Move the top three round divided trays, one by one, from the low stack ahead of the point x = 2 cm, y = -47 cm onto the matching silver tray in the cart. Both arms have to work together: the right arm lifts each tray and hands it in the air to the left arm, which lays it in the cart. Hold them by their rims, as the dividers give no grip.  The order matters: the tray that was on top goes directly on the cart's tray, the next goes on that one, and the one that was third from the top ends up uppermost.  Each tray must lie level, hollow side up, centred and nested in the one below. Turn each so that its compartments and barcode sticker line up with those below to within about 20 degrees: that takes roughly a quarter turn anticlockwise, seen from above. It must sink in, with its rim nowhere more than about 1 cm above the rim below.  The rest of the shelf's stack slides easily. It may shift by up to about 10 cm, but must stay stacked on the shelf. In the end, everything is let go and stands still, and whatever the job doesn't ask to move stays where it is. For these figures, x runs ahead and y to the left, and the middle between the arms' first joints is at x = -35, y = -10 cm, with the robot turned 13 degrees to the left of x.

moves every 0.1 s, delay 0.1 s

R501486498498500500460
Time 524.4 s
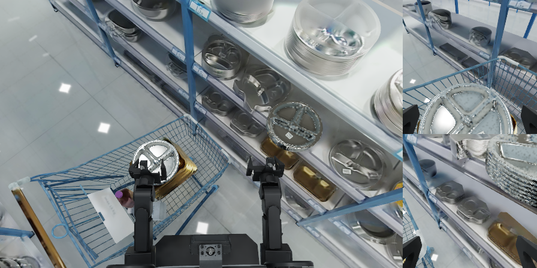C566 R562768346498536593600499502100e575779229 L445770343500537593600499500099e435779226

R501474495496499500460 L501498501
R509450501499498500460 L501498501
R519439505499498499478
R536442512500499497494
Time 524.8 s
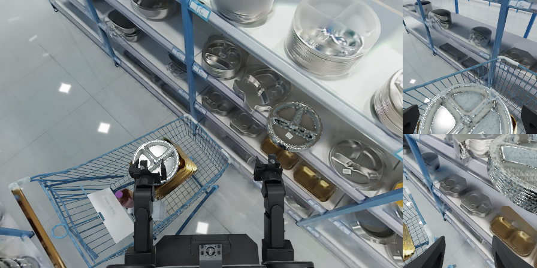C566 R562759344495545589600502504046e577778235 L445770343500537593600499500099e435779226

R542451515499499498500
R544471516497500497500
R541484517497500497500
R537497516495500499500
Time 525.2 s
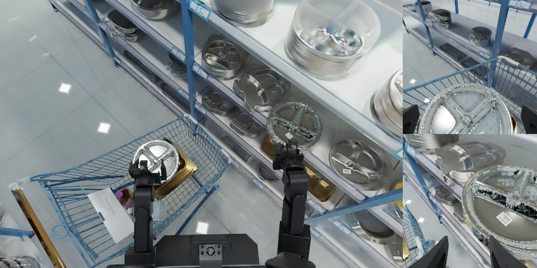C566 R576742350493546589600500507043e590772249 L445770343500537593600499500099e435779226

R527499510496501499500
R527499511496501499500
R529501513496499500500
R542500517495501499500e534476507
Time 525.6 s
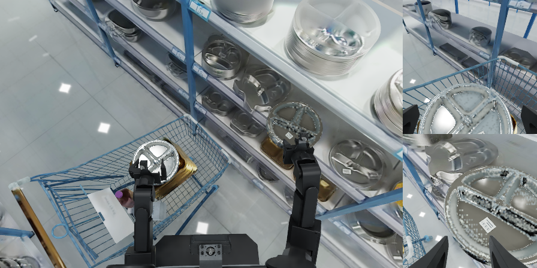C566 R585741355492550586600501509043e598767252 L445770343500537593600499500099e435779226

R531500511496502499500e527481504
R528503510496501498500
R524507513496498500500
R537507516494499499500
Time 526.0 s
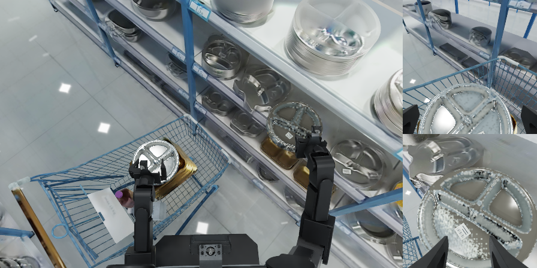C566 R596741360492553584600501509043e607761255 L445770343500537593600499500099e435779226

R529504510496501499500
R528505510496501499500
R527508511495499500500e518482504
R536507513495501500500
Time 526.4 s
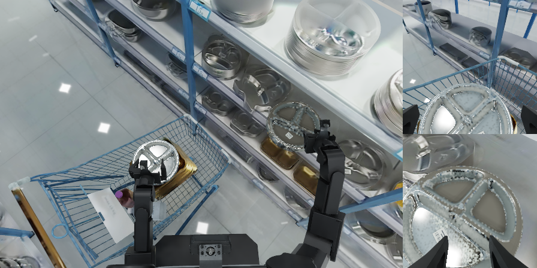C566 R606743364491557582599501511043e612756257 L445770343500537593600499500099e435779226

R530505509496501498500
R519508508496500500500
R514509506496499500500
R516505505497500500500
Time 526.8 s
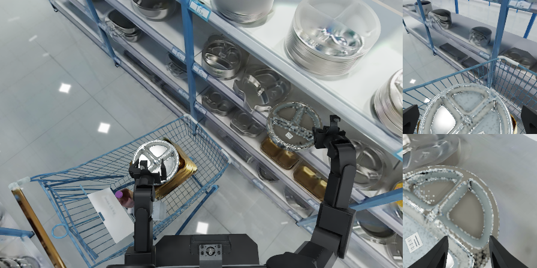C566 R615744368491560580599501511043e617750259 L445770343500537593600499500099e435779226

R514503504
R511503504498500499500
R509504503
R509503502497499499500
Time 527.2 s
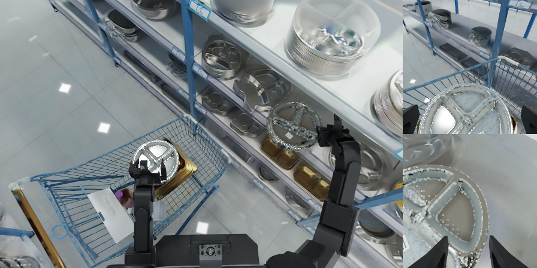C566 R619745370491561579599501511043e619748261 L445770343500537593600499500099e435779226

R510503502
R510501503
R507502501
R503502500
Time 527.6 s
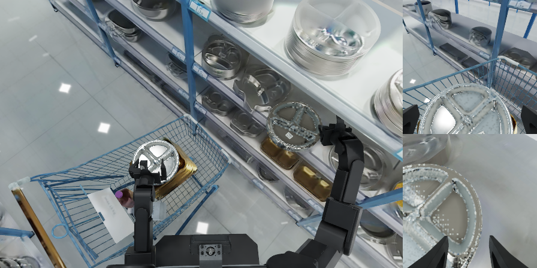C566 R622746371491562578599500511043e620746261 L445770343500537593600499500099e435779226

R502501500
hold
hold
hold
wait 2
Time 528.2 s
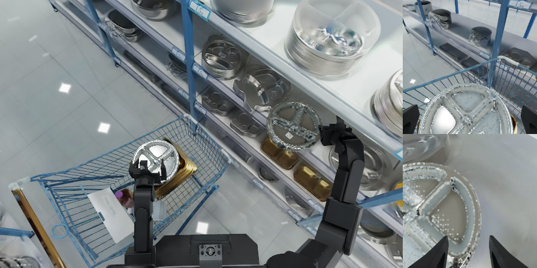C566 R622746371491562578599500511043e620745262 L445770343500537593600499500099e435779226

hold
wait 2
R500503514
R500506528500498500500
R499508532
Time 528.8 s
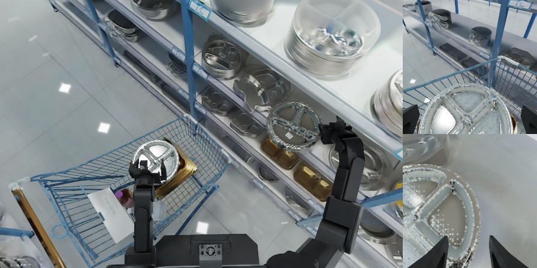C566 R623746375490562578599500513043e621744264 L445770343500537593600499500099e435779226

R499519521498499501500
R495528511497499502500
R496529506497500501500
R495523505
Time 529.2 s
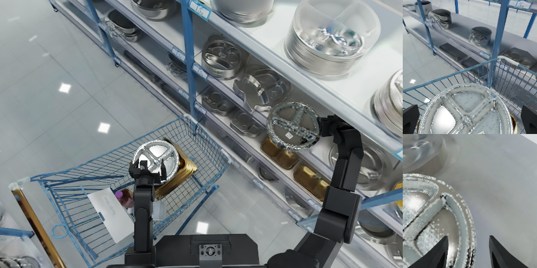C566 R624750382489562578599500514043e620741270 L445770343500537593600499500099e435779226

R495517504
R495515503
R495514502
R494513501
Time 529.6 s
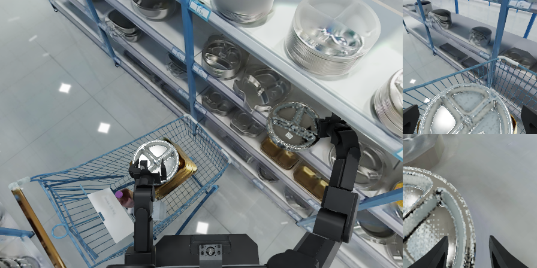C566 R624754384489562577599500514043e619741271 L445770343500537593600499500099e435779226

R494514500
R494516500
R494516500
R494514499
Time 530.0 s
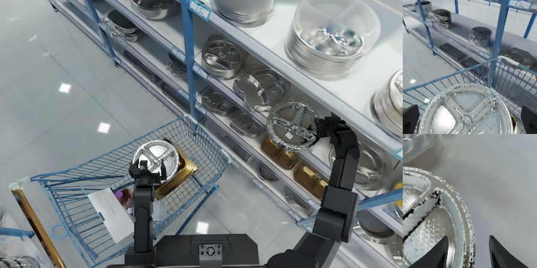C566 R624756384490562578599499514043e619742271 L445770343500537593600499500099e435779226

R494512499
R494511499
R494511499
R494510499
R494510499
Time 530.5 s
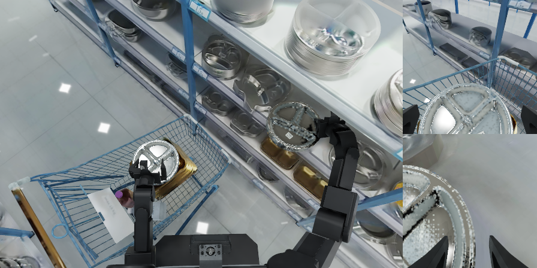C566 R624757384489562578599500514043e619742271 L445770343500537593600499500099e435779226

R495508498
R498506498
R499502499
hold
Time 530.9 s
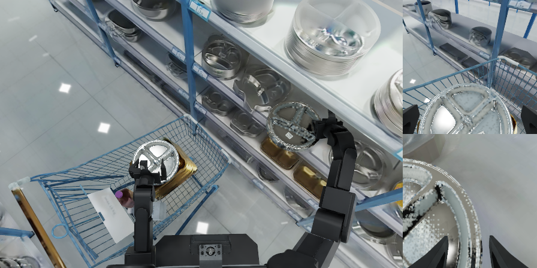C566 R623759384489563577599500514043e618743271 L445770343500537593600499500099e435779226

hold
R499500500500499500460
R499500500500499500460
R500500500500500500474
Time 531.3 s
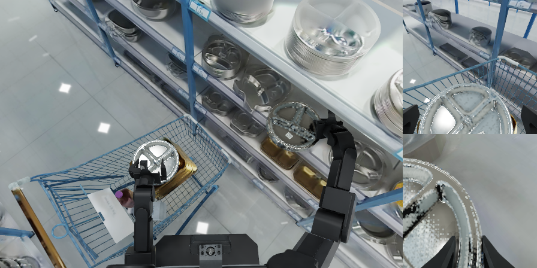C566 R622759384488563577599500515026e618743271 L445770343500537593600499500099e435779226

R501500500500500500477
R500500500500500500478
R501500500500500500478
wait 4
R504498503
R508495506
R511488508499501504490
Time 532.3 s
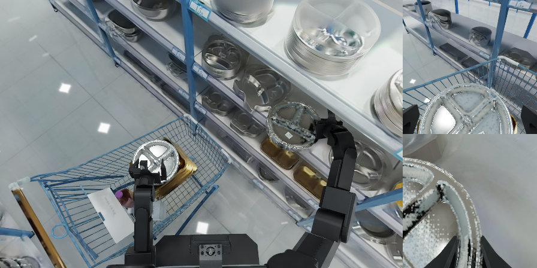C566 R622759384487562577599500516024e618742272 L445770343500537593600499500099e435779226

R513481508498501508490
R513467507499502514490
R514454506500503518490
R512449505501502520481
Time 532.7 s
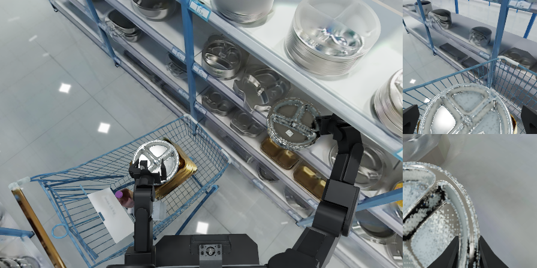C566 R623754386477565573597515517019e618738276 L445770343500537593600499500099e435779226

R510449504501502520484
R510464503502503512486
R503466501502502512488
R496464497500501518488
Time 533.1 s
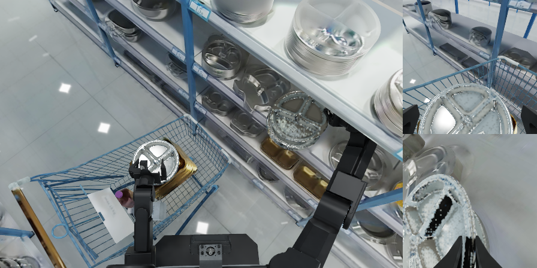C566 R624741386463561570591540514013e618734281 L445770343500537593600499500099e435779226

R485459496502501518489
R472462494504501515490e497509496
R470472494504499510490e501509491
R471491488501497501490
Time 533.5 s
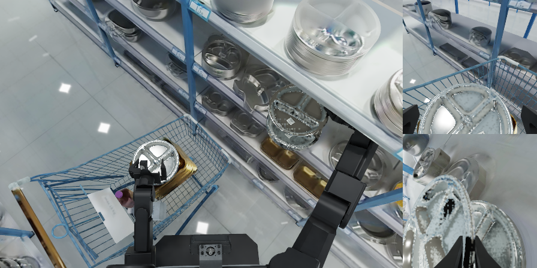C566 R618731384451551571579560511012e617736281 L445770343500537593600499500099e435779226

R469492487501497500490
R463490487503496499490e503509486
R460489489504495500490e505505487
R464495485501495496490
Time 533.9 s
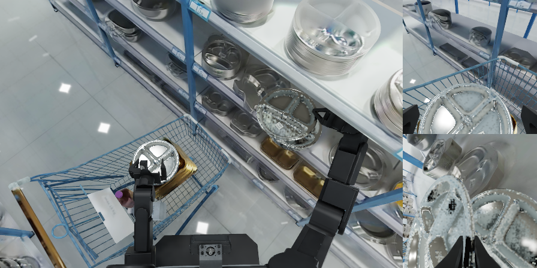C566 R605731380447551568577563513012e616740277 L445770343500537593600499500099e435779226

R467493485502496498490
R463492487503496499490
R459495488502496500490e504502491
R458499487501495500490e506499490
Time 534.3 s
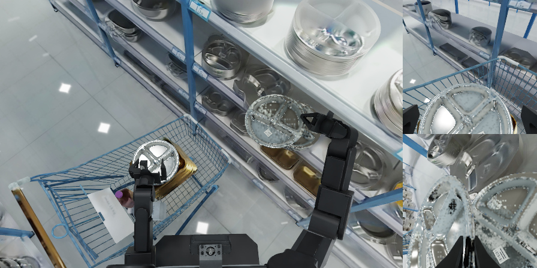C566 R593732375445551566577563515011e616744273 L445770343500537593600499500099e435779226

R463502483500494497490
R468499486502497498490
R464499487502496499490
R457504487502494500490e497505497 L507497496499499497460
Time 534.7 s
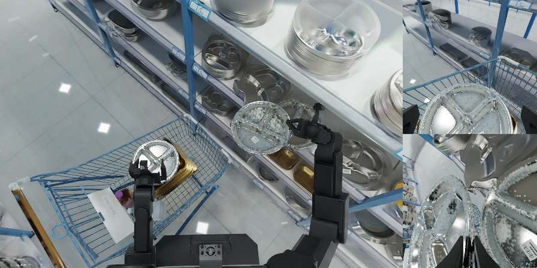C566 R580735370443553563577562517011e616745270 L445770343500537593600499500099e436779226

R459506487502495500490e498504496 L515494492498497495460
R462507485500495500490 L523489491499497493460
R465507486501496500490 L531486489500497490478
R463508488502496500490 L530486486499496490494
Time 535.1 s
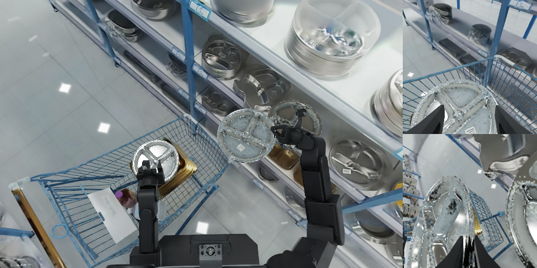C566 R565740365440554560576562520011e613749269 L451768341498540592599491506042e443780226

R462511487501495501490 L534486483498496489500e529502496
R465514487500495501490 L534485483498495488500e524501498
R467516489501496500490 L535484484498496490500
R468517489501496501490 L535484484498496489500
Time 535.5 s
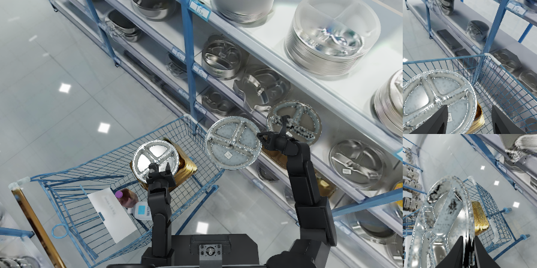C566 R553747361438554556575562523011e609753268 L461764336497544590597480514042e452781226

R470521489500497501490 L536484484498496487500e529499500
R482511493e494507496 L521489489499498492500e502500503
R485511494 L520489491500500495500
R486510496 L515491490499497495500
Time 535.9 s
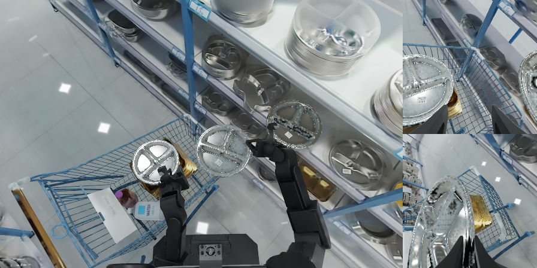C566 R545756358437555554575562524011e605758266 L472761331499548588592467519042e462780226

R485513494 L519489490500497493500e508499505
R488508494e494506496 L515493493499499495500e494501509
R494506498 L511492496501501499500
R496506501 L505492496501498498500
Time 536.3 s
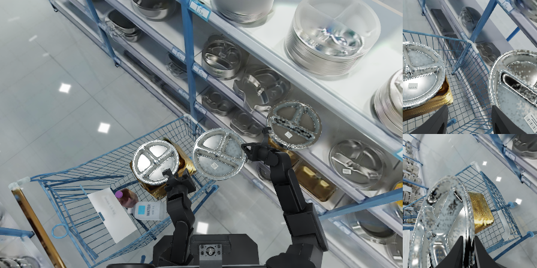C566 R541761356436555554574562525011e604760264 L479759328500551586589461523042e465780228

R494509500 L511491495500498496500e497501511
R495511498 L512491495500498496500e493501515
R496508498 L512489499502501499500
R496505500 L504494499501500499500
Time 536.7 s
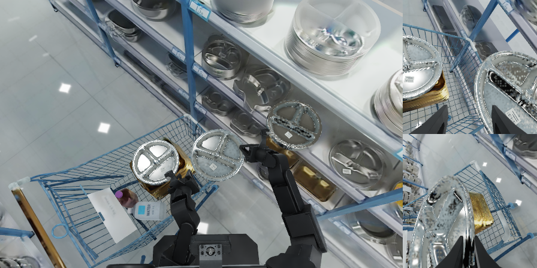C566 R539764356436554554574562525011e603761263 L483757326500552585586457526042e464780231

R496505500 L504495498500499498500e490501513
R495505499 L506494497e487501517
R497505499 L506491500503501501500
R498502500 L501497499
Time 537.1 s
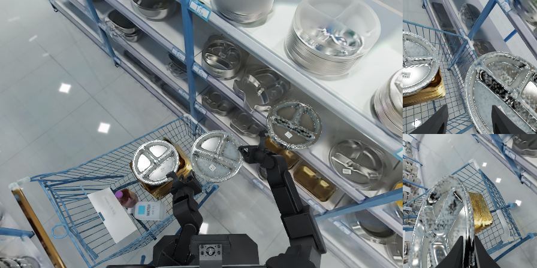C566 R538767355436554555574562525011e602762262 L485756325500552585585454528042e462781234

R498499501 Le494500506
R498496501 Le494500507
R498496501 L499498502
R498496501 L497498502
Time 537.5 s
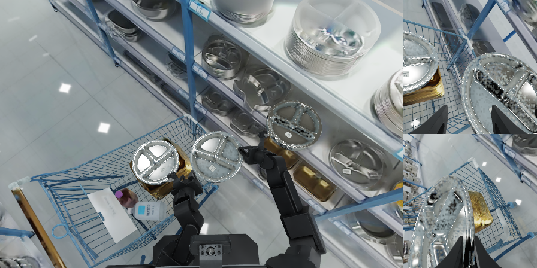C566 R538768355436555554574562525011e602762261 L485756324501552585584454528042e461781235

R498496501 L497498501
R498496501 L497498501
R498496501 L497499501
R499497501 L497499502
R500497501 L498499501
R500498500 L498499501
R500498500 L498498501
R500497500 L498498501
R500497501 L498498502
R500497501 L498499502
R500498500 L498499501
R500498500 L498499501
R500497501 L498499501
R500497501 L498511510500502494500
R500498500 L499522520500503487500
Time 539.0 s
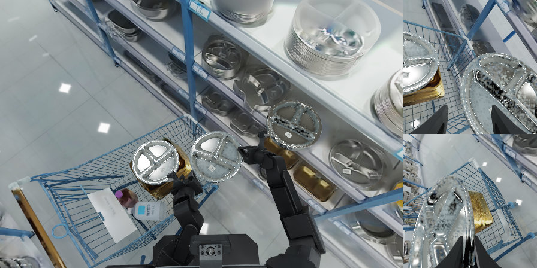C566 R538768355436554554574562525011e602762261 L486756325504552585583451526042e460781236

R500498500 L490519518500500493500
R500497501 L494524517498502491500e473499507
R500497501 L500528521499504486500e475499503
R500497500 L489524519500501495500
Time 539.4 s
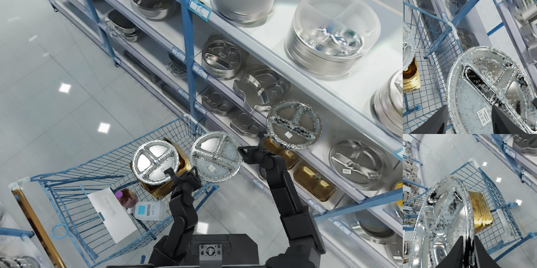C566 R538768355436554554574562525011e602762261 L488764332519549585572434521042e453781237

R500498500 L493524515498500493500
R499497500 L502524514498502490500
R500497501 L499527514497501491500e495500498
R499497500 L499522509497500494500e492499500
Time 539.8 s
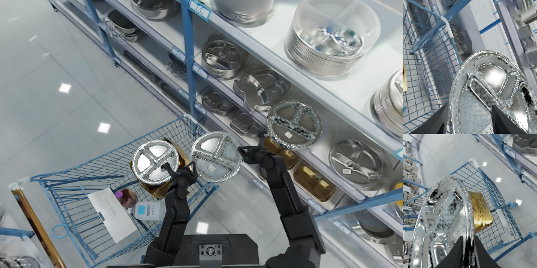C566 R538768355436554554574562525011e602762261 L487771339528544585563425518042e449781236

R500498500 L501517506498501497500
R500497500 L502515505498502497500
R500497501 L501515504498500497500
R500497501 L502513504498500497500
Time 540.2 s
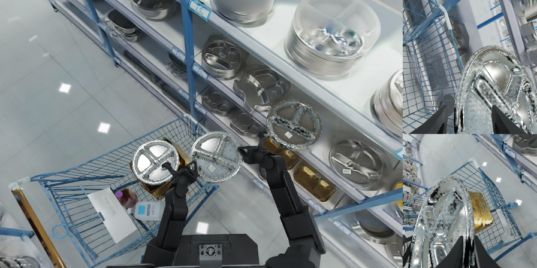C566 R538768355436554554574562525011e602762261 L489776341533543584558421518042e448781235

R500498500 L503511503498500497500e494499503
R500498500 L504511503499501497500e492499504
R500497501 L502508503
R500497501 L498505502
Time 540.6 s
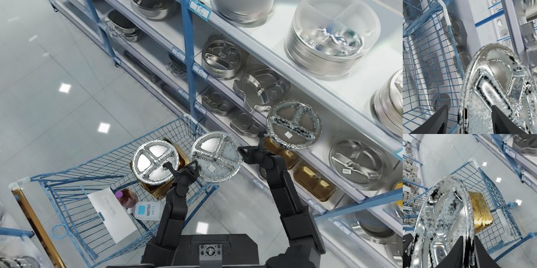C566 R538768355436554554574562525011e602762261 L490779342536542583555418518042e447781236

R500498500 L497500500
L497499500
R500497500 L497499501e493499503
R500497501 L497500501e493499503
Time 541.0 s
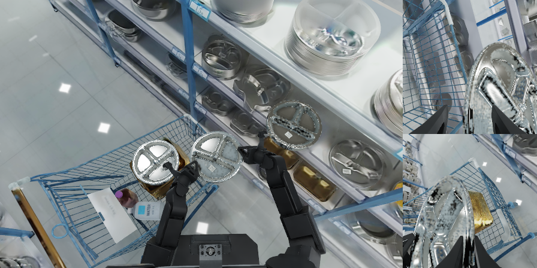C566 R538768355436554554574562525011e602762261 L490780342535543583555419519042e446780236

R500497501 L499498501
R500497500 L500498501
R500498500 L500497501
R500497500 L500498501
R500497501 L500497501
R500497501 L500498501
R500497500 L500497501
R500498500 L500498501
R500497500 L500498501
R500497501 L500498501
R500497501 L500497501500500499460
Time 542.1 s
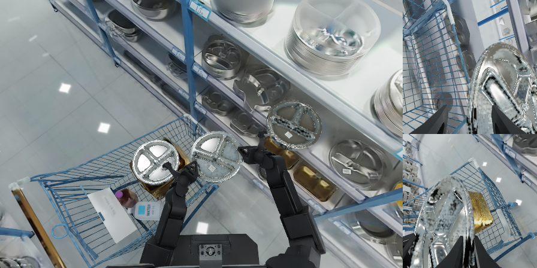C566 R538768355436554554574562525011e602762262 L489780342535544583555419519042e445780236

R500497500 L500498501500500500460
R500498500 L500497501501500500473
R500497501 L499498501501500500489
R501497501 L499498501501500500489
